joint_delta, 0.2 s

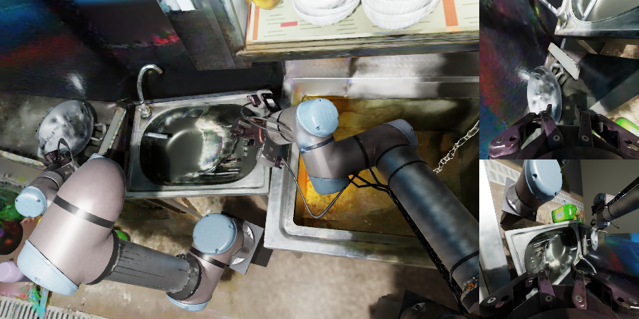R joints 132 -82 106 -144 -55 47, 261 318 206, -7 70 -71, -7 71 71, 50. L joints 177 -73 120 -176 -118 -62, 20 921 80, 49 54 -69, -43 -54 -72, 55. Camera 0 1 1023, 23 33 -91, 41 -89 -22

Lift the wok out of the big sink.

R500500500500500500501 L507542476485472515499
